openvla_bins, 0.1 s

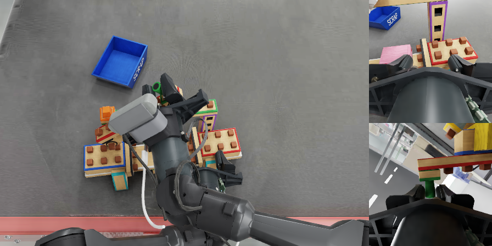R -48 -63 626, -18 -79 58, -83 44 34, 18. L 40 78 809, -3 -56 83, 100 3 6, 62. Camera 840, 3 -46 -88

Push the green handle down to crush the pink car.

128 128 128 128 128 128 42 122 127 126 128 125 126 183
